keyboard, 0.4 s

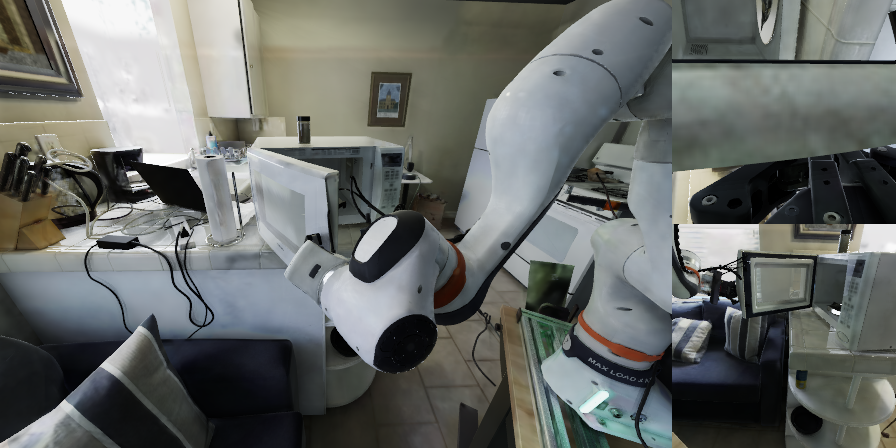R -62 289 462, -40 26 88, 12 96 -24, 2. Camera 982, 1 41 91, 100 -2 0

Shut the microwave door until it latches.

> d38 r1 w30 k1 e1 x1
